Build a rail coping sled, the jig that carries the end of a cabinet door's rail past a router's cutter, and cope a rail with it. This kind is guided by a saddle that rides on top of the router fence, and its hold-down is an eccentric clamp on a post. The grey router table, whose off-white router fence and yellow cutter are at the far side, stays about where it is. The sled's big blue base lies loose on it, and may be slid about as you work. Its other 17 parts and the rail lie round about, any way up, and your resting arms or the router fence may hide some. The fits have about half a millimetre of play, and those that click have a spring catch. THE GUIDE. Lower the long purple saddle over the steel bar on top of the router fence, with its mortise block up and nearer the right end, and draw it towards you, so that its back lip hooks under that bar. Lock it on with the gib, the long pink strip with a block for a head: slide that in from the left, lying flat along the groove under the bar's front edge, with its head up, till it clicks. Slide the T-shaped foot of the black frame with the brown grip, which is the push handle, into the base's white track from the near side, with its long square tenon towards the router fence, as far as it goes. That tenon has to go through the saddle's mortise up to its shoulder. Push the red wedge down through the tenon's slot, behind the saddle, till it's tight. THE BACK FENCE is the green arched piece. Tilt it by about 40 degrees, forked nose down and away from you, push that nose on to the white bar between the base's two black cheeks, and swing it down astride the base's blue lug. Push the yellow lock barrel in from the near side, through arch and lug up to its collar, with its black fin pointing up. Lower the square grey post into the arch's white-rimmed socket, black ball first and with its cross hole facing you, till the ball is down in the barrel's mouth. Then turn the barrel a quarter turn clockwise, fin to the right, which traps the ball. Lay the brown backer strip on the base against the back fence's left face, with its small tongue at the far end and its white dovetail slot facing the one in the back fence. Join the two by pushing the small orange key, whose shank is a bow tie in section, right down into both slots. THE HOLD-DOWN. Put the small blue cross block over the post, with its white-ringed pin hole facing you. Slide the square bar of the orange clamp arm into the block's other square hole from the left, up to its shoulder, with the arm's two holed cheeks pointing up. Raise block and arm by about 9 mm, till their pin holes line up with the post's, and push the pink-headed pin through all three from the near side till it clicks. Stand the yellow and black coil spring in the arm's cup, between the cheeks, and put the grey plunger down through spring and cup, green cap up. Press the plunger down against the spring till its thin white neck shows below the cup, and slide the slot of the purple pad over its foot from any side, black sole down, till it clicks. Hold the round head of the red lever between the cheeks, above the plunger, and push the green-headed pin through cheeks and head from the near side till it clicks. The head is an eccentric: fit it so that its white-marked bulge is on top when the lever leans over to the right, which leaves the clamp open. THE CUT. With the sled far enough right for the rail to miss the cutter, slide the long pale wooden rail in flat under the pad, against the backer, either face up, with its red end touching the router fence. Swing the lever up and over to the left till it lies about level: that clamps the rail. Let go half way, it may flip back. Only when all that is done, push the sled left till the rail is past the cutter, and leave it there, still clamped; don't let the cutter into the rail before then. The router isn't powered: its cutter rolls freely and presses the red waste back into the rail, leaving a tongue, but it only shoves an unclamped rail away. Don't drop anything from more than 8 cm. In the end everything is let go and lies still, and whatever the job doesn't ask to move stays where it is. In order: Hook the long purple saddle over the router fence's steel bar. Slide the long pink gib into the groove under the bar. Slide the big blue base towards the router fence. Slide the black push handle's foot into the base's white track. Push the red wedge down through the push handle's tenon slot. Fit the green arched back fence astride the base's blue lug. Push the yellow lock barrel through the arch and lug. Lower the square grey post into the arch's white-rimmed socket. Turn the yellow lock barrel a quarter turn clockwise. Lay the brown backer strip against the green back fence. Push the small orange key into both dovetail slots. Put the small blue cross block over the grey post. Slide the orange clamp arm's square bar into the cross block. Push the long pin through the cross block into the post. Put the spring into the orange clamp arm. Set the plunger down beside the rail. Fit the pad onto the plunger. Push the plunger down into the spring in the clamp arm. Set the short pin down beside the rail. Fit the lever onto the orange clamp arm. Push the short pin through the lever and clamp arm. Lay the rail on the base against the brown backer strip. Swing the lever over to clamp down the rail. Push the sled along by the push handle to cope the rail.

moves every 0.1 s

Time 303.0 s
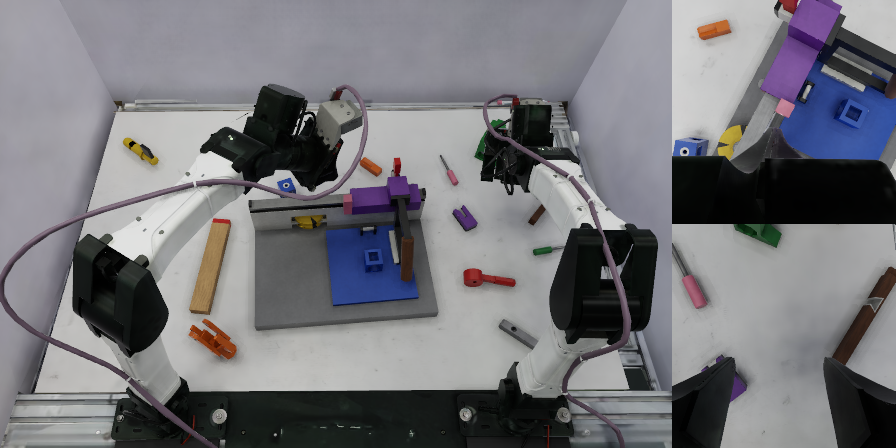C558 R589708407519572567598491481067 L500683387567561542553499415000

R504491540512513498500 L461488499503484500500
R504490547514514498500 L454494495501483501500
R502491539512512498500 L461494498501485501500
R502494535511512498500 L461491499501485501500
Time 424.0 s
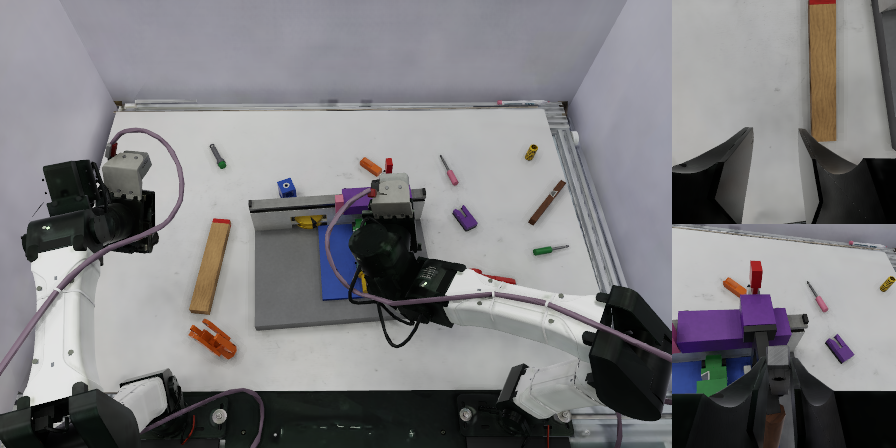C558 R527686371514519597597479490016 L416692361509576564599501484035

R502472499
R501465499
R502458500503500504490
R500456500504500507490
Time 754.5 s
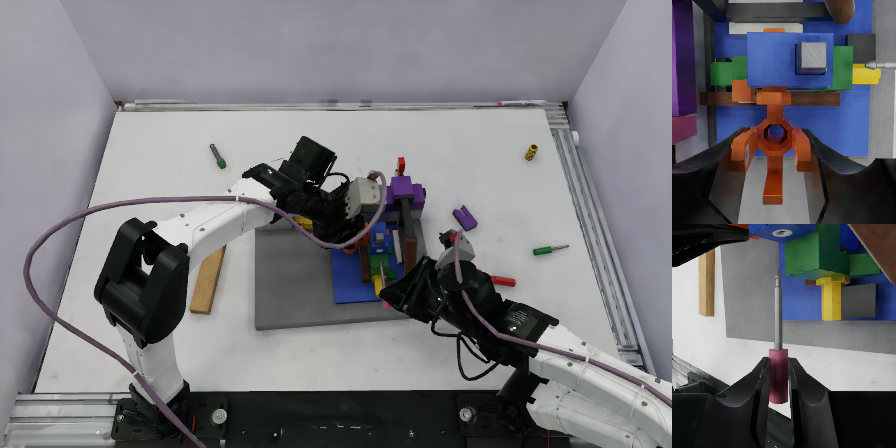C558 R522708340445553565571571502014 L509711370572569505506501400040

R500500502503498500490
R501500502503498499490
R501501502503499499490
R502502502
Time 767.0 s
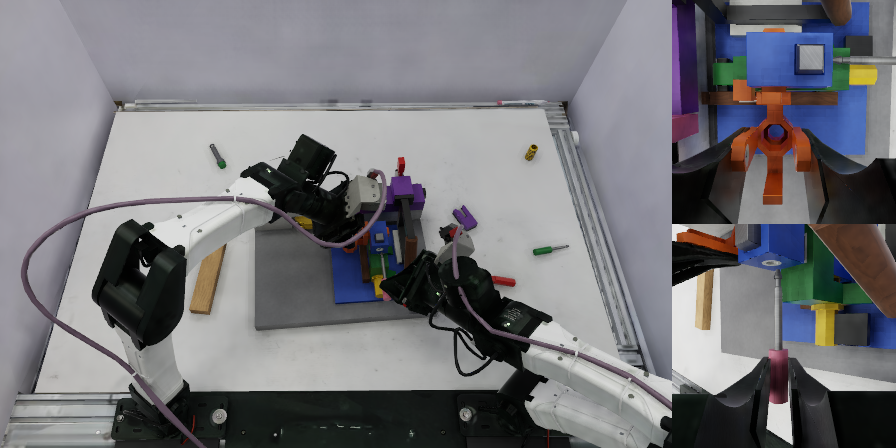C558 R523709345447550569572569505014 L509709370572569505506501400040

R498497502
R497496501
R497497500
R497497499
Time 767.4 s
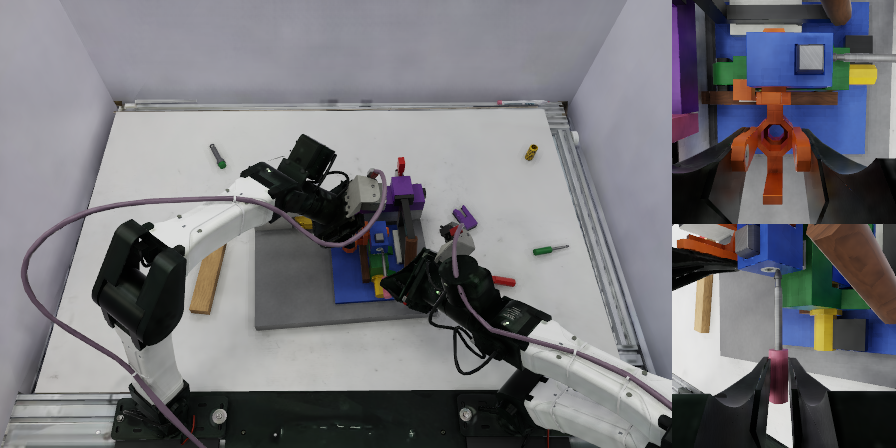C558 R523709346447549569572569506014 L509709370572569505506501400040

R497497499
R497497499
R497497499
R497497499
R497497499
R498497499
R498497499
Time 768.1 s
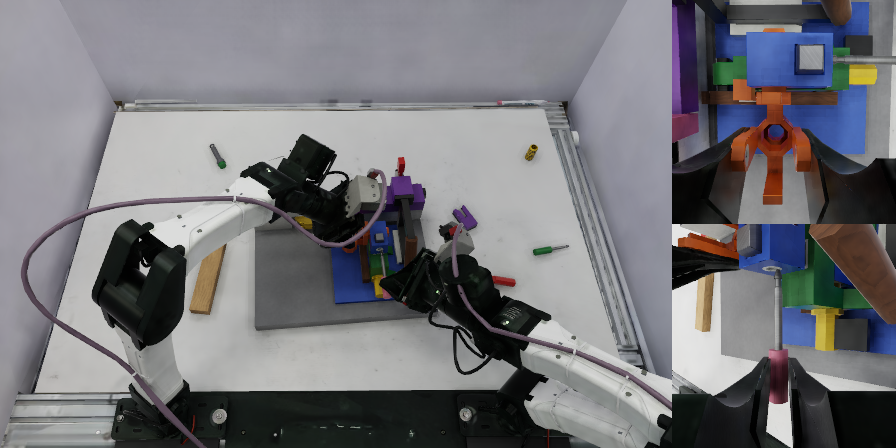C558 R523709346446549569572570506014 L509709370572569505506501400040

R499497500
R499497500
R499497500
R499497500
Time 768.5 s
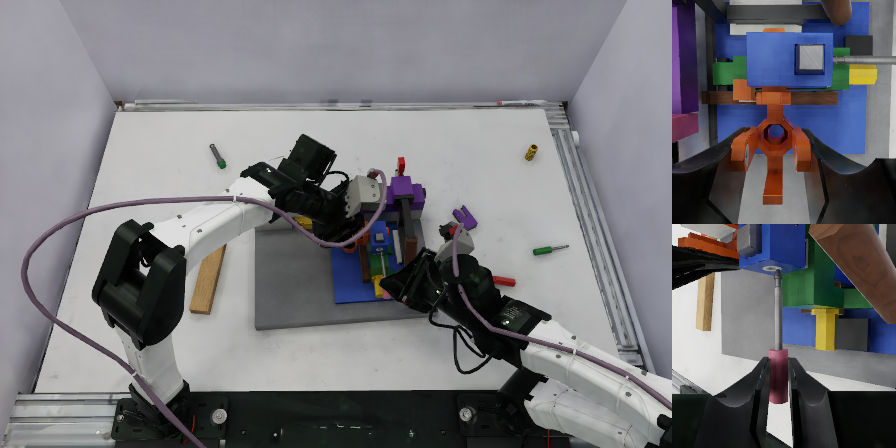C558 R523709346446549568571570506014 L509709370572569505506501400040

R499497500
R499497500
R499497500
R499497500
R499498500
R499498500
R499498500
R499498500
R499498500
R499498500
R499498500
R499498500
R499497500
R498497501
R498497501
R498497501
R498497501
R498496501
R498496501
R498496501
R499497501
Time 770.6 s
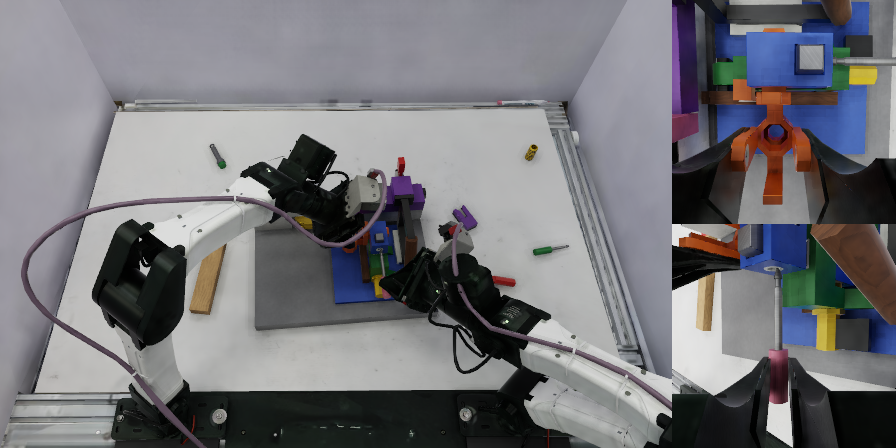C558 R523709346446549568571570506014 L509709370572569505506501400040

R499497501
R499497501
R499497501
R499497501
R499497501
R499497501
R499497501
R499498500
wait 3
R500500501
R499499502
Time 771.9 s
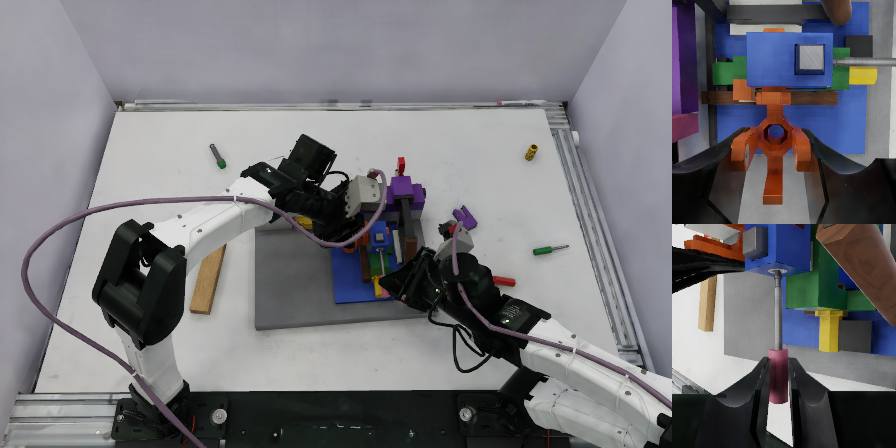C558 R522708346446549568571570507014 L509709370572569505506501400040

R499499503
R499499504
R499499505
R499499506
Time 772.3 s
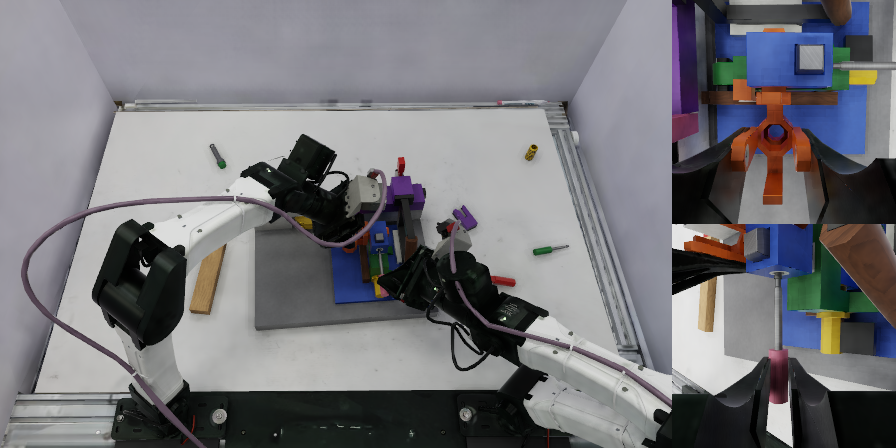C558 R522708347446549568571570506014 L509709370572569505506501400040

R500499509
R500498510
R500498509
R500498509
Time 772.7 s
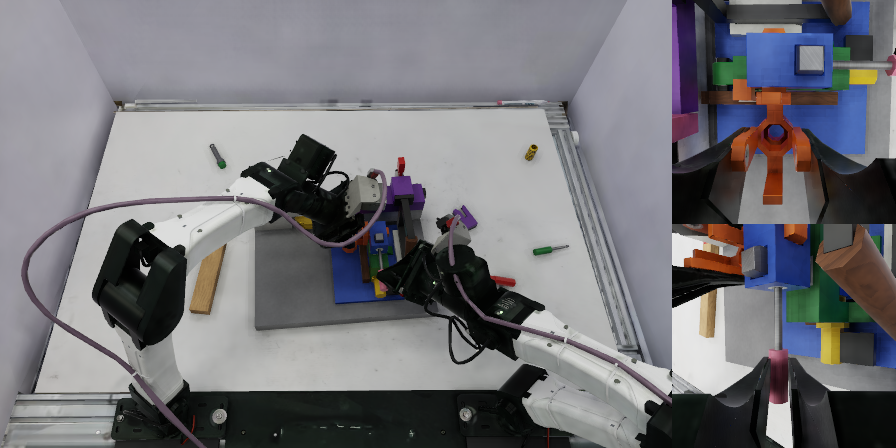C558 R522708350446549568571570505014 L509709370572569505506501400040

R500498509
R500498509
R500498509
R500498510
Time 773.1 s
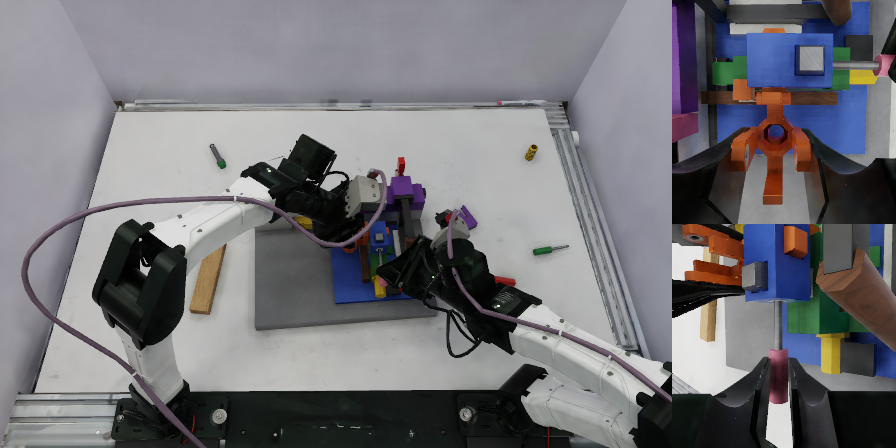C558 R521708352446549568571571505014 L509709370572569505506501400040

R500498509
R500498510
R500498510
R501498510
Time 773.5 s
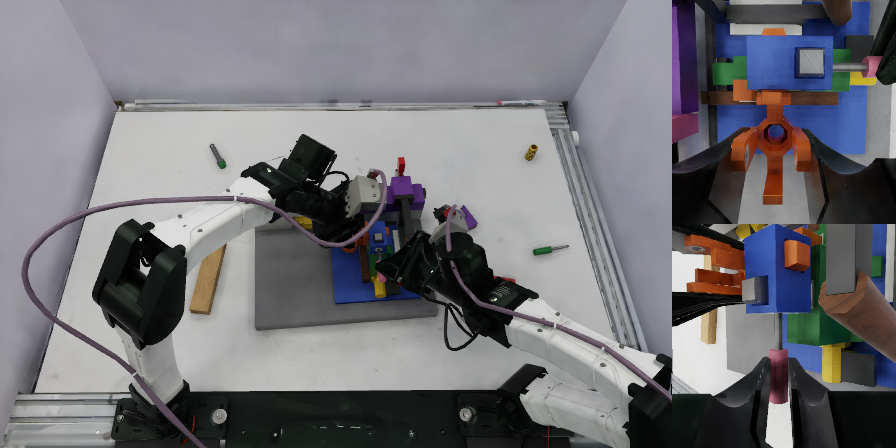C558 R521708354445550567570571505014 L509709370572569505506501400040

R501498511
R501498511
R501498511
R501498512
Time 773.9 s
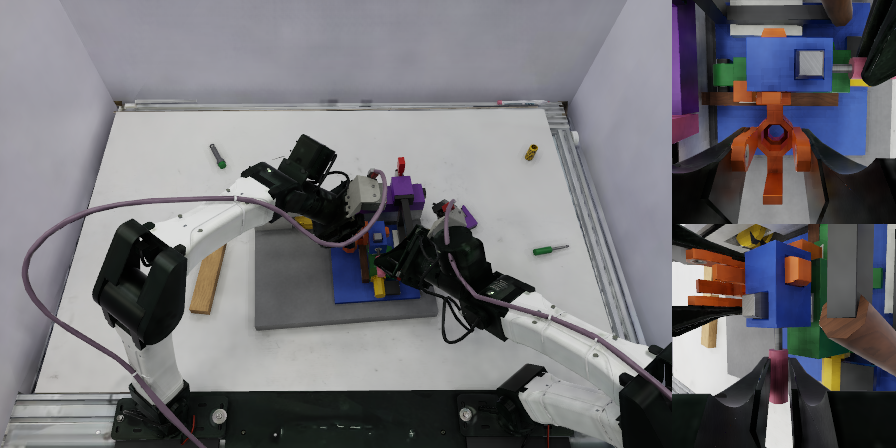C558 R521708357445550567570571505014 L509709370572569505506501400040

R502498512
R502498511
R502498511
R501498511
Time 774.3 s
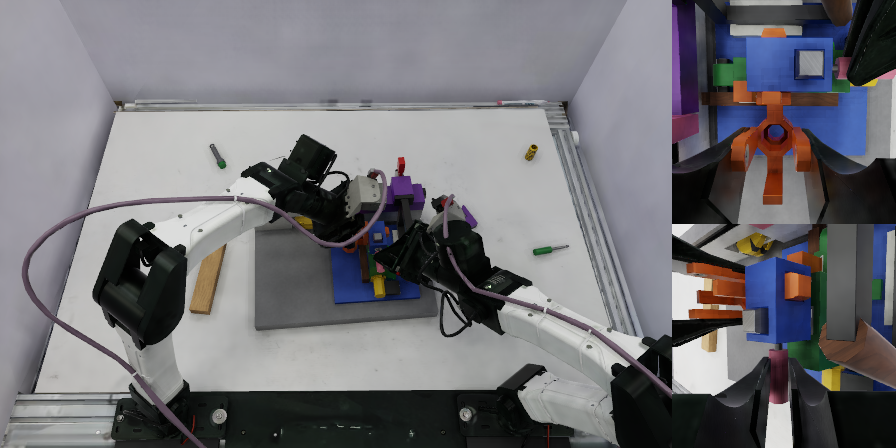C558 R521708359445550567570571505014 L509709370572569505506501400040

R502498511
R502498512
R502498512
R501498512
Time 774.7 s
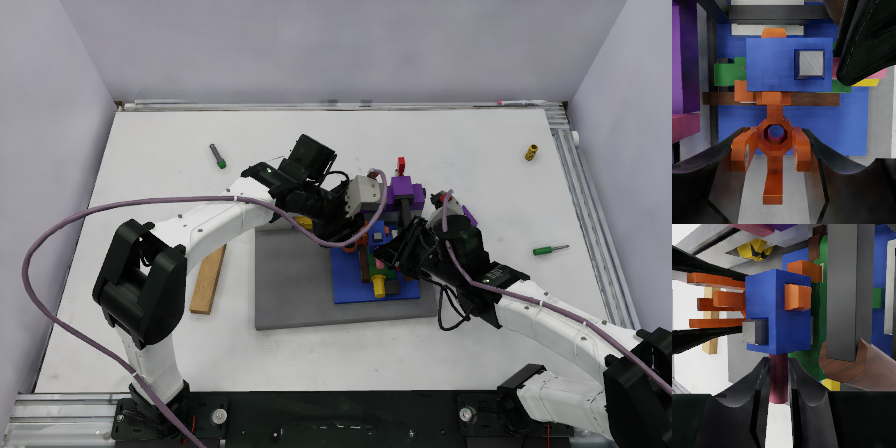C558 R520708361444550566570571505014 L509709370572569506507502400040

R500500500500500500490
R500500500 L502499497
R501500499 L502499497
R503500501 L502499497
R503500501 L501500498500501499517
